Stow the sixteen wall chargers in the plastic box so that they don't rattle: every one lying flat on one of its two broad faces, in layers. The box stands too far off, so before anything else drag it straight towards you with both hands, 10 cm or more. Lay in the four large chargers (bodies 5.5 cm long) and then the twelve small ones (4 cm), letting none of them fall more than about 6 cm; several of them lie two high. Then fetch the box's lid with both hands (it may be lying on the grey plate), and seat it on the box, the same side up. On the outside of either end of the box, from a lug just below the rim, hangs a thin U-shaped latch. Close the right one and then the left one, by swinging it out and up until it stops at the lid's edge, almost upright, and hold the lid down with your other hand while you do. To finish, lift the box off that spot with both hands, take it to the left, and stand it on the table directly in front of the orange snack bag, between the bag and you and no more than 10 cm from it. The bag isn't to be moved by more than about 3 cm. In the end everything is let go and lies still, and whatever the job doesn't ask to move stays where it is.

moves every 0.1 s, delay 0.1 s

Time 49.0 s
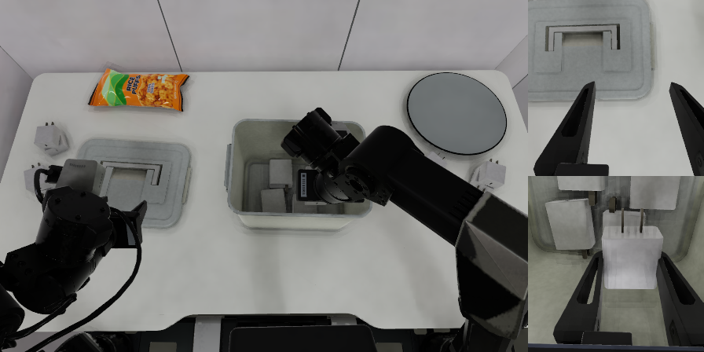C568 R522646300490597522599510502041 L444626290504570571600500494061

R493526501496503494490
R496519501497503495490
R497507501499502498514
R497500501500500500510
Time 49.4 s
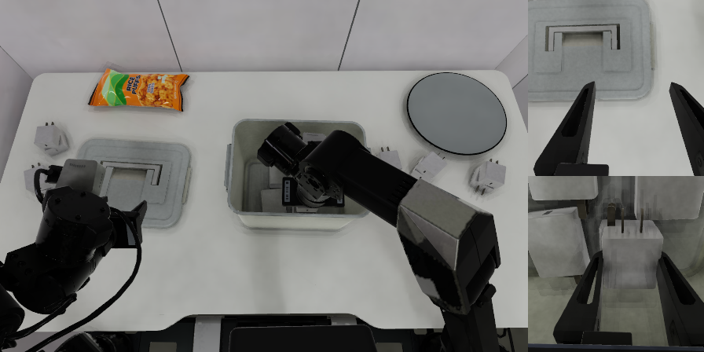C568 R520656300500599517600500498042 L444626290504570571600500494061

R498499500500500501506
R498496500
R499495500
R499495500
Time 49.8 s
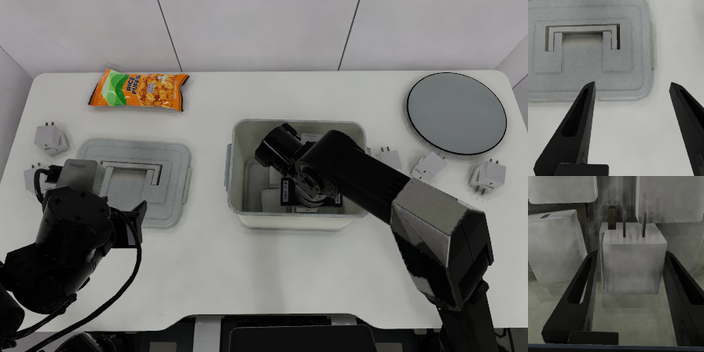C568 R520657300501599516600499497050 L444626290504570571600500494061

R499496500
hold
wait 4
R501484500504500501500
R502469499508500501500
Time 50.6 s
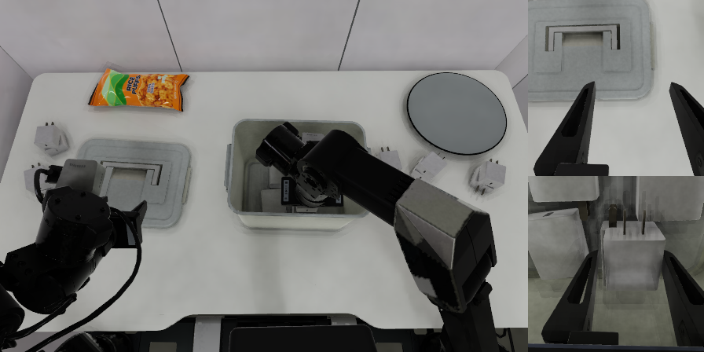C568 R520656300500599517600500497050 L444626290504570571600500494061

R508450500513501503500
R514441501516501504500
R529440505518502505500
R539444508519502505500
